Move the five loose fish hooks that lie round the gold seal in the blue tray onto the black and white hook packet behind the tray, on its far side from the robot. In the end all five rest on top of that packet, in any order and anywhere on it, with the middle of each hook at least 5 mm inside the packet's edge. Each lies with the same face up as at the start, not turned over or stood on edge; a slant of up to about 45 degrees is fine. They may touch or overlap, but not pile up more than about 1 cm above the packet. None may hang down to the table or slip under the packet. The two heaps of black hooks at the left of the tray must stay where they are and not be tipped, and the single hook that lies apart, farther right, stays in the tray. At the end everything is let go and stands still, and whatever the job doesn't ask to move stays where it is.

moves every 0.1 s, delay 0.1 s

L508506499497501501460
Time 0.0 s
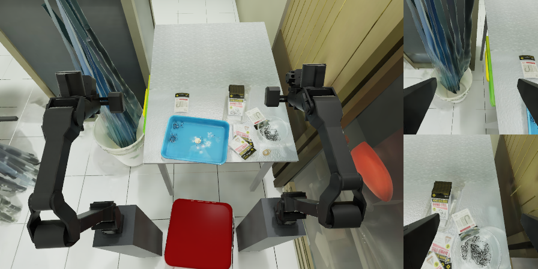C560 R573658386498566575600501501087 L419653382497564577600498506086

L517512497494502503460
L534523495490504504460
L544529494488504504460
L549535493486504505477
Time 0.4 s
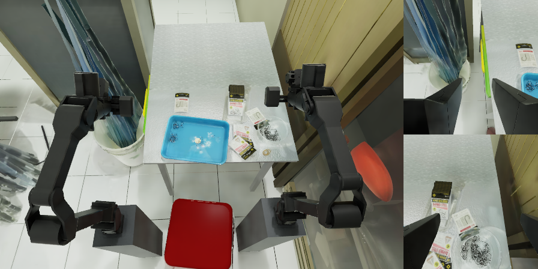C560 R573658386498566575600501501086 L429660381497571570600502502024

L549536493486504505491
L549535493486505505505
L550535493486506504505
L549536493485507504505
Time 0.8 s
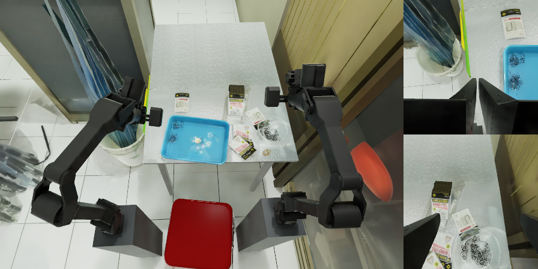C560 R573658386498566575600501502086 L449675378496583555599509494003

L549537493484507504505
L547537493484507504505
L547537493485508503505
L546539493485508503505
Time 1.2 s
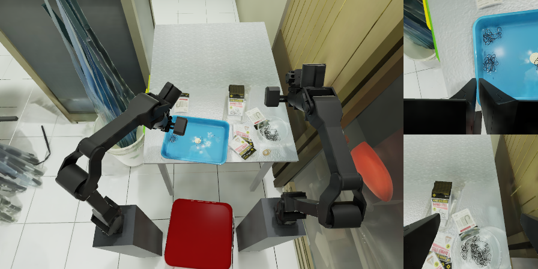C560 R573658386498566575600501502086 L469691375495593536598512482003

L546540494485507502505
L544541494485507502505
L543542494486507501505
L535537495488506501505
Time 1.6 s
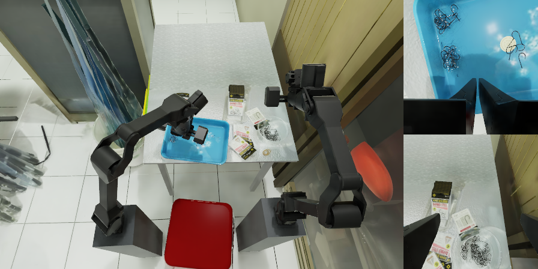C560 R573658386498566575600501502086 L487708372495599517595509470003

L528531496489506501505
L518520497491506501505
L511513498493505500505
L505505499497503500505
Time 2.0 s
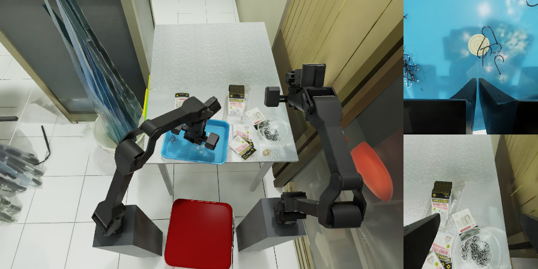C560 R573658386498566575600501502086 L497720370495600503592505462003

L502502500499501500505
L500500500500500500505
L500500500500500500505
L500500499500500500505
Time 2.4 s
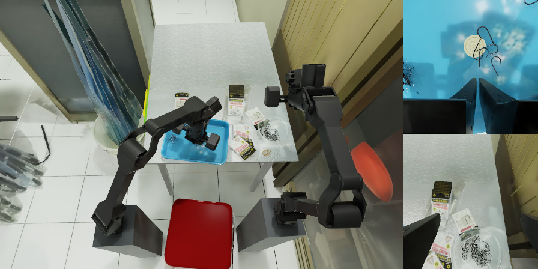C560 R573658386498566575600501502086 L497721370495600501592505460003

L501499500500500499505
L500500500500500500505
L500500500500500500505
L500500500500500500505
L503506502500500500505
L506512504500500500505
L504515503500500500505
L501514501500500500505
L500511500500500500505
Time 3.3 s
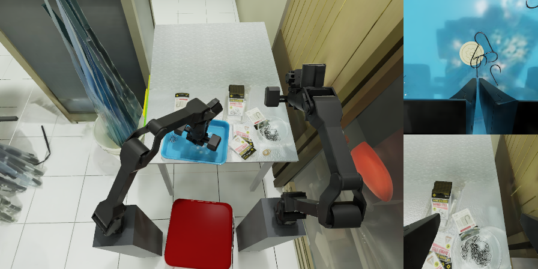C560 R573658386498566575600501502086 L499725371495600501592505460003

L500510500500500500505
L499508500500500500505
L499505501500500500505
L499503500499500501505
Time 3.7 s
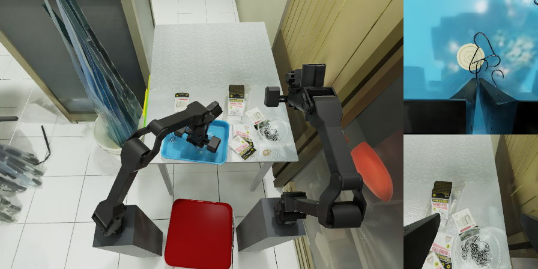C560 R573658386498566575600501502086 L499728371496600501592504460003

L500502499500500500505
L500502499500500500496
L499503500
L500502500
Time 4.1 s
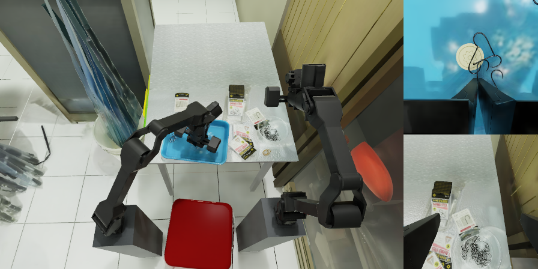C560 R573658386498566575600501502086 L499728371496600501592504460000

L499502500
L500498500
L500495500500500500509
L499488500
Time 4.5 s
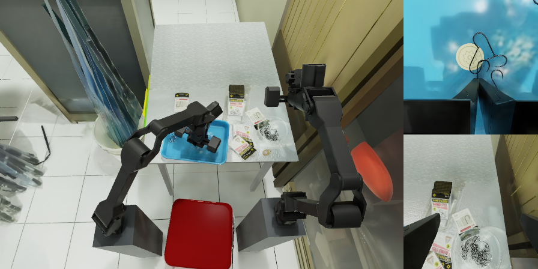C560 R573658386498566575600501502086 L499728371496600501592504460000

L500481501
L501485501
L501494500
hold
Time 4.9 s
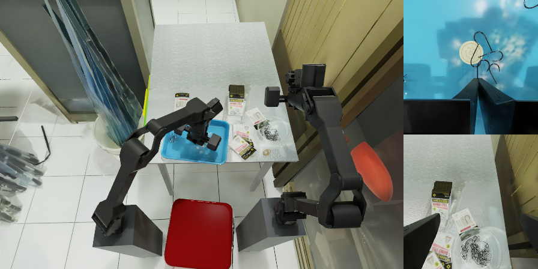C560 R573658386498566575600501502086 L499724371496600501592504460000

hold
L500498501
L500498501
L500498501
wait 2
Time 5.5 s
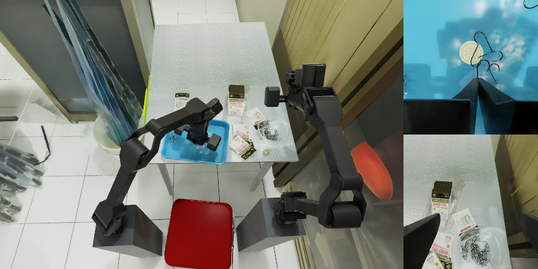C560 R573658386498566575600501502086 L499724371496600501592504460000

hold
L499491503501497499490
L499482506503495498500
L492476525506493497500
L485475542507492496500
L480483554508491496500
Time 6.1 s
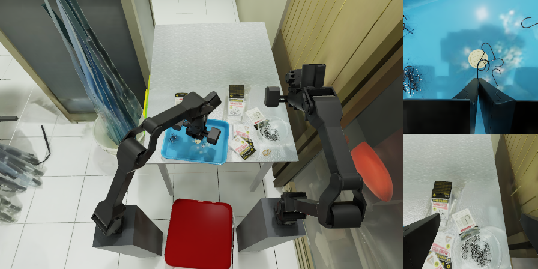C560 R573658386498566575600501502086 L497716378499600506594503467000

L480490555508491495500
L481496554507490495500
L480497556507489494500
L480500555509489492500
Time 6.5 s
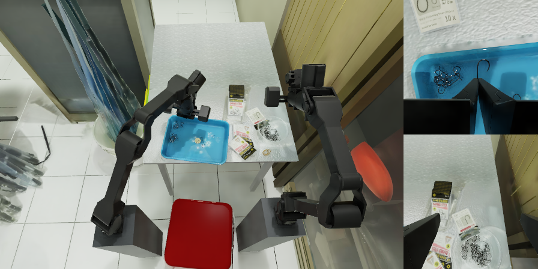C560 R573658386498566575600501502086 L488712401504598517598500480000

L481501555511489491500
L483506551511490491500
L484508546511490491500
L488515536508490492500
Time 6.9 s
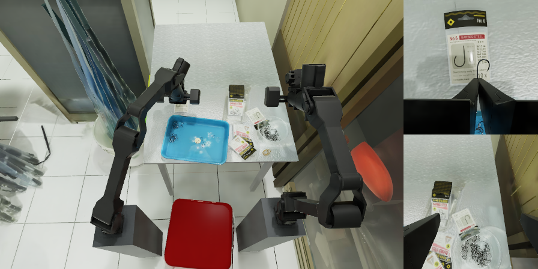C560 R573658386498566575600501502086 L480713422511594533599490494000

L490520529504490493500
L494521517500492495500
L497520509499493496500
L498515503499494496500
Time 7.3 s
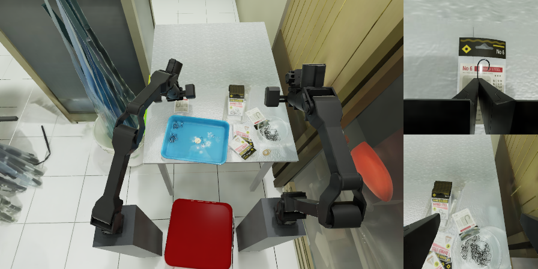C560 R573658386498566575600501502086 L475720432514591539598482507000

L499512501498494497500
L500506500499496498500
hold
hold
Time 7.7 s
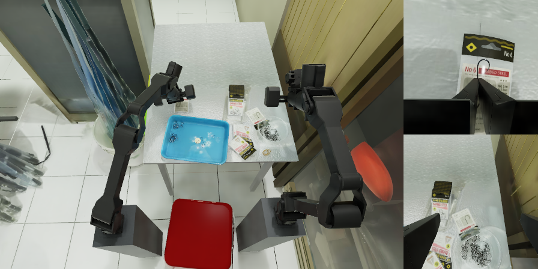C560 R573658386498566575600501502086 L475723433515591539597478514000

hold
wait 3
L499501500500500500514
L500502500499500500509
L500499500500500500508
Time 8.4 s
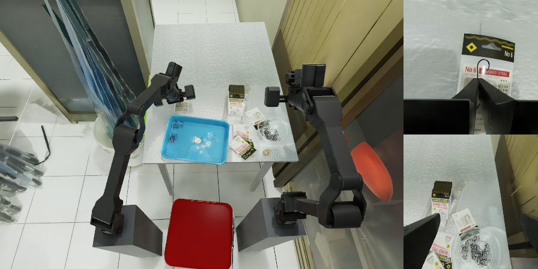C560 R573658386498566575600501502086 L475724433515591539597478514006

L501496499
L501487498501504502508
L501480498502508503510
L509474480499512506508
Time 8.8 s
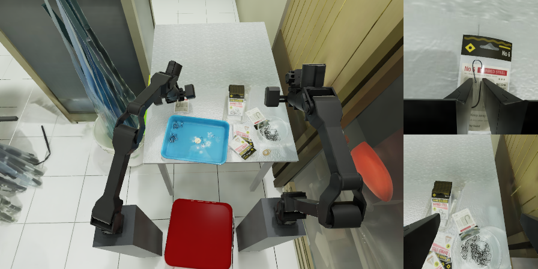C560 R573658386498566575600501502086 L475721432515591539597480510013

L515472464496514508500
L521482451492516510500
L520492449489517512500
L520501447489518511500
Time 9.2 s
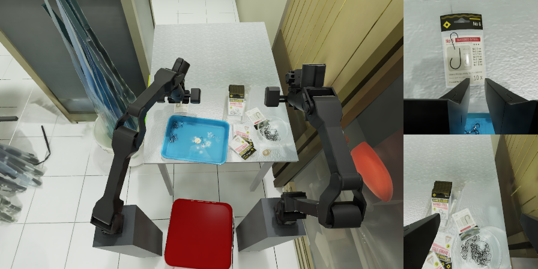C560 R573658386498566575600501502086 L483712418512595530599491491015

L521502447492519509500
L521505447492520508500
L521505447492520508500
L521509447492520507500
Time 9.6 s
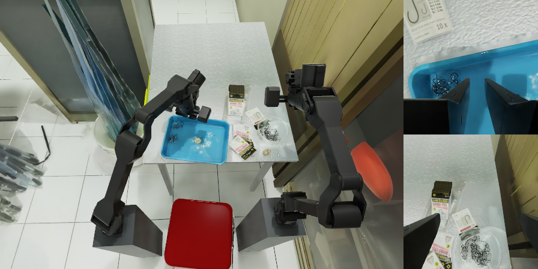C560 R573658386498566575600501502086 L492713396506599515594500465015

L521514448492519506500
L516519461493517504500
L511521473493516503500
L505518488495513503500
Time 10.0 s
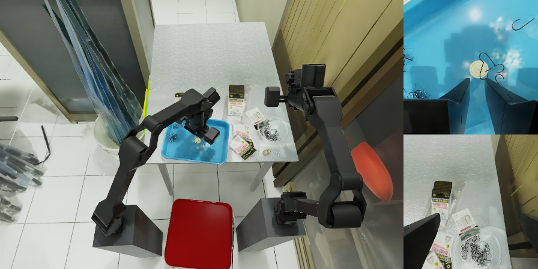C560 R573658386498566575600501502086 L500719377501600503582501442015

L503515494496512502500
L502507499498507501500
L500503500
hold
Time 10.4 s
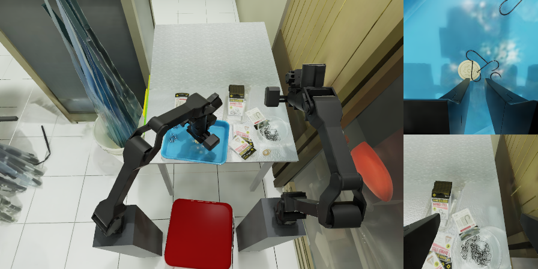C560 R573658386498566575600501502086 L502724374499600498573500431015

hold
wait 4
L501505500500499500505
L500510501500499499505
L500511501500499500505
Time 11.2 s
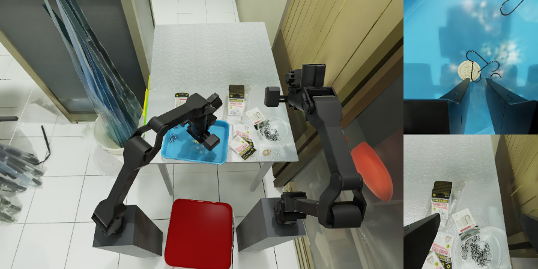C560 R573658386498566575600501502086 L502725374499600498574500432015

L500510500500500500505
L500507500500500500505
L500505499500500500505
L501502500500500500505
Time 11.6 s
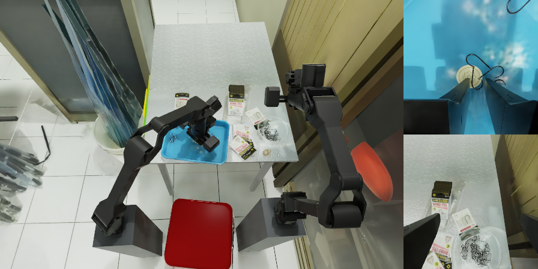C560 R573658386498566575600501502086 L502728374499600498574499433015

L501502500500500500505
L500502500500500500495
L500502499500500500495
L500502499500500500495
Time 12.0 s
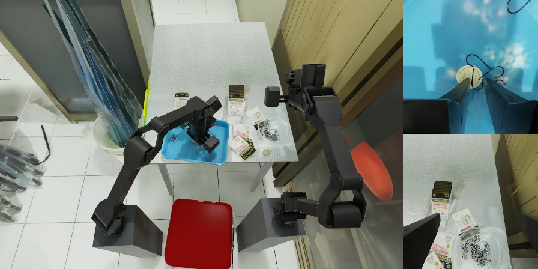C560 R573658386498566575600501502086 L502729375500600499574499433015

L500501499499500500495
L500501500499500500495
L500502500500500500495
L499498500500500500504
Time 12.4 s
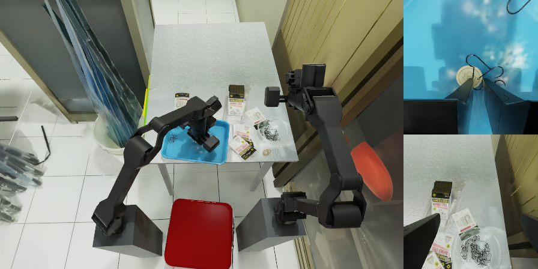C560 R573658386498566575600501502086 L502729375500600499574499433009

L499494500
L500487500
L501481500
L501487500
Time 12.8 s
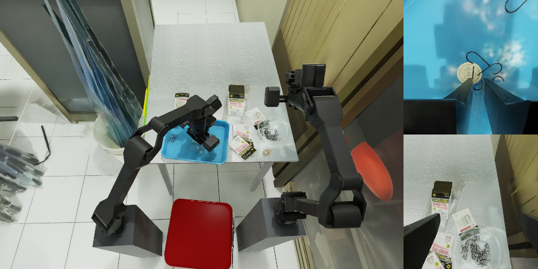C560 R573658386498566575600501502086 L501726374499600498574499433010

L501494500
L501498501
hold
L501498501
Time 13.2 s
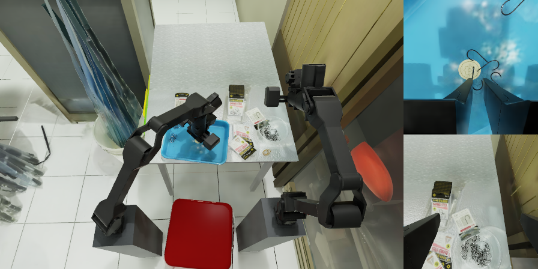C560 R573658386498566575600501502086 L502724375499600498574499433010

hold
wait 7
L499491503501496500500
L498482505502493499500
L488476522504490498500
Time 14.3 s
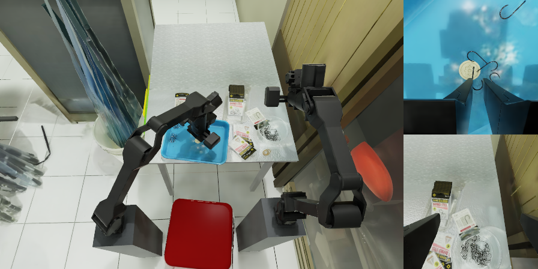C560 R573658386498566575600501502086 L502721375500600499576499435010

L480474538506488497500
L473481550506486497500
L473491551506485497500
L473498551508485494500
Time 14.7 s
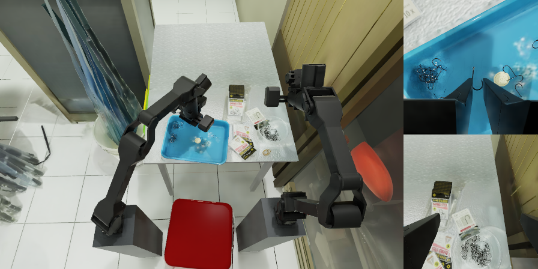C560 R573658386498566575600501502086 L493712391504600507586501449010

L472499552510484492500
L476505548509484492500
L478508543508484493500
L484517532504485494500
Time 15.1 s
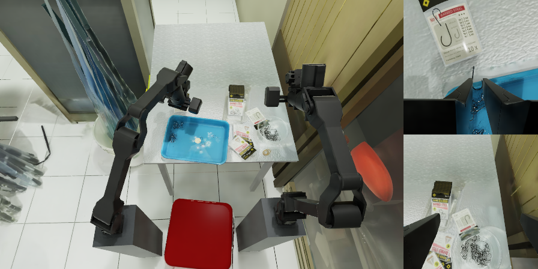C560 R573658386498566575600501502086 L482713412509597521595497470010

L487522525502486495500
L493524514499487496500
L496521507497487497500
L499516502497489498500
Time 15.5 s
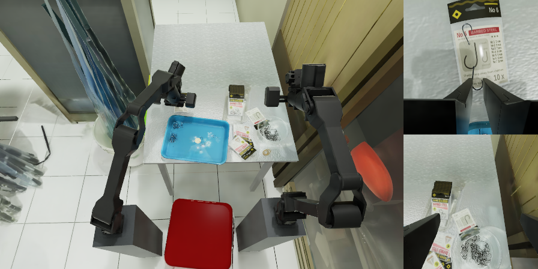C560 R573658386498566575600501502086 L476719421511596526599493486010

L499510501498491498500
L500505500499495499500
L500503500
hold
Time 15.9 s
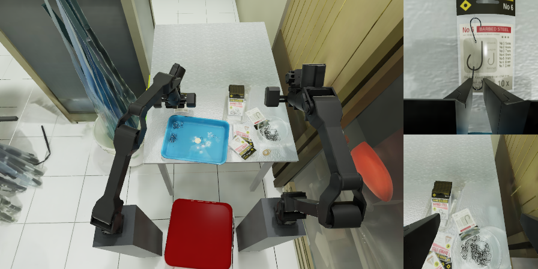C560 R573658386498566575600501502086 L476724421510596524599490500010

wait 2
L500503499
L500503499
L500502499500500500509
L500500500500500500509
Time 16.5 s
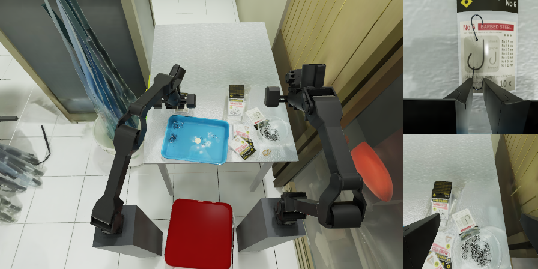C560 R573658386498566575600501502086 L476725421510597524599490500011

L500497500500500500508
L500494500
L500487499501500499505
L502479499502499498505
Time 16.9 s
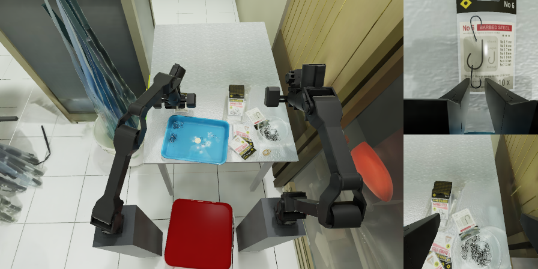C560 R573658386498566575600501502086 L476724421510597524599490500016

L511472485500498499505
L519468471498497500505
L529479458493497501505
L530491455491496502505
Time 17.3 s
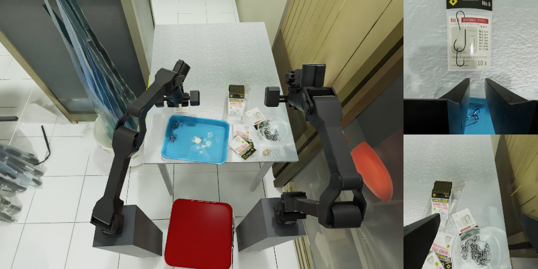C560 R573658386498566575600501502086 L481713414510597523599489502016

L531501453490496503505
L531504453490497503505
L530509454491497503505
L530514454490496504505
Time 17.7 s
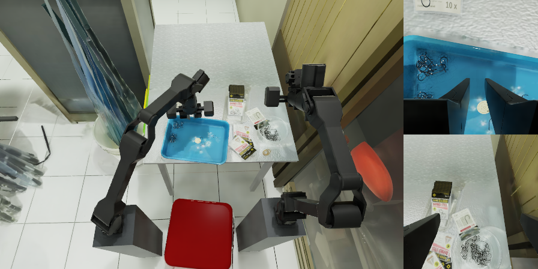C560 R573658386498566575600501502086 L494713395505599511599494508016

L523520466492496504505
L516523478494497502505
L507521490496497501505
L503515496497498501505
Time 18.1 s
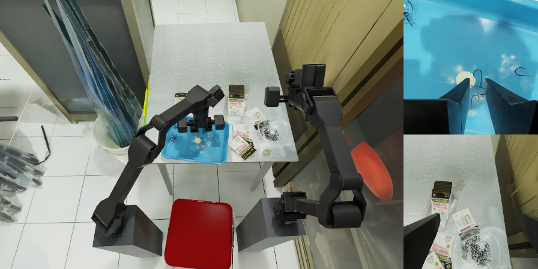C560 R573658386498566575600501502086 L501720383500600502599500513016

L500506500498499501505
L500502500499499500505
L500500500500500500505
L501500499500500500505
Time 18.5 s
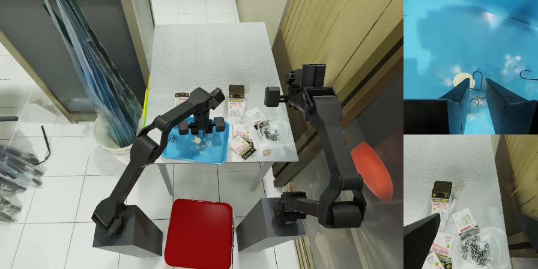C560 R573658386498566575600501502086 L502724382499600499599501515016

L500500500500500500505
L500501500500500500505
L499500500500500500505
L500500499500500500505
L501505500500500500505
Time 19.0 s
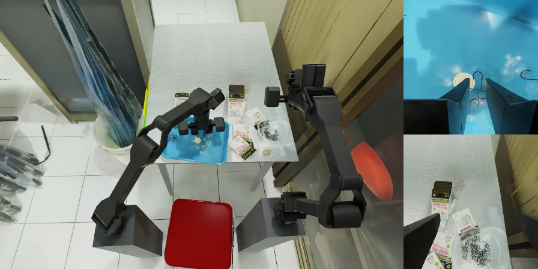C560 R573658386498566575600501502086 L502724382499600499599501515016

L502510500501500500505
L502511500500500500505
L500510499500500500505
L500506500500500500505
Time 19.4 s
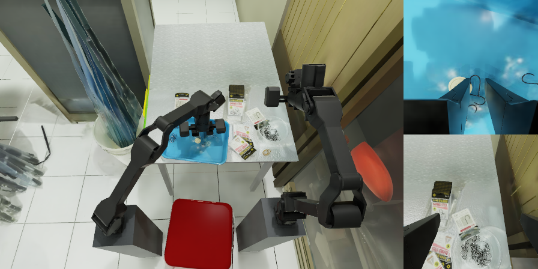C560 R573658386498566575600501502086 L502727382499600499599501515016

L500505500500500500505
L500503501500500500505
L499502500500500500505
L500502499500500500495
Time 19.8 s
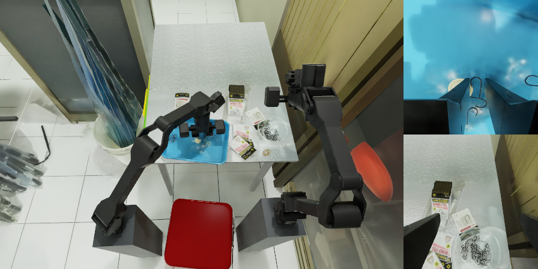C560 R573658386498566575600501502086 L502728382500600499599501515016

L500502500500500500495
L499502500500500500495
L499502500499500500495
L499502499499500501495
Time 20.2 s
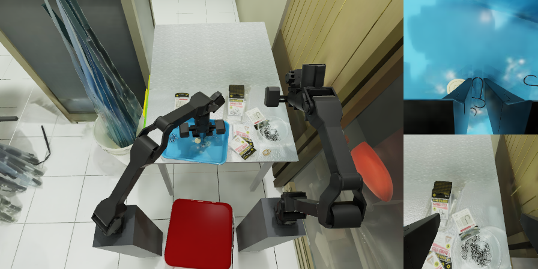C560 R573658386498566575600501502086 L503729382500600500599500515011

L500501500500500501495
L500497500
L499494500
L500487500500500500504
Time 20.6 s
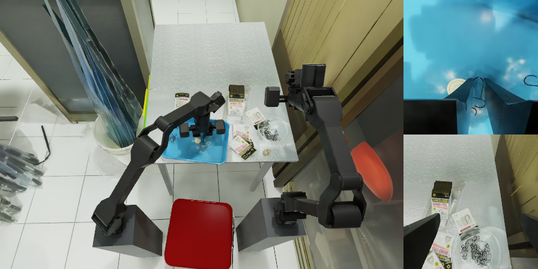C560 R573658386498566575600501502086 L502728382499600499599501515009

L501481501
L502486500
L502493501
L501498501
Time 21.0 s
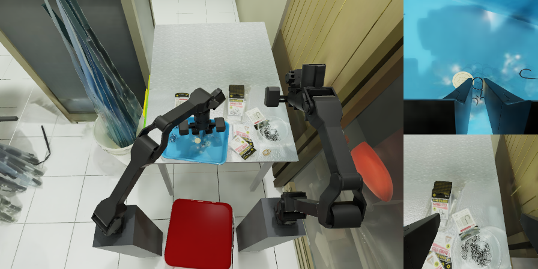C560 R573658386498566575600501502086 L502724382499600498599502515011

L501498501
L501496500
L501497500
L501498500
hold
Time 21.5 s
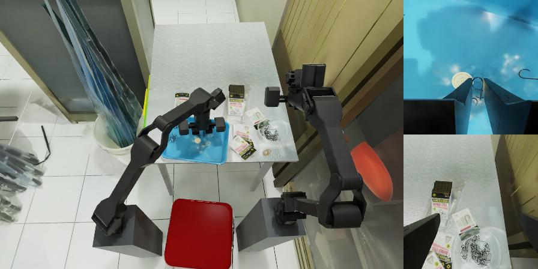C560 R573658386498566575600501502086 L502724382499600499599501515011

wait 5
L499491502502500499500
L498483504503500498500
L490475521507500496500
L483473536510499494500
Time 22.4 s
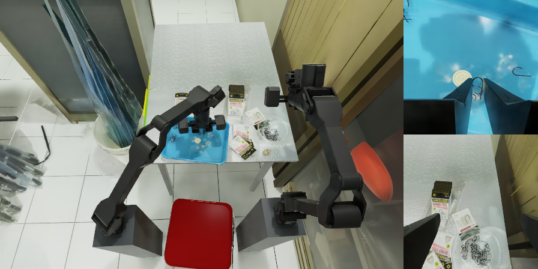C560 R573658386498566575600501502086 L502720383500600501599499515011

L477480547512499494500
L477489549512499494500
L476496550512500495500
L475498551512500495500
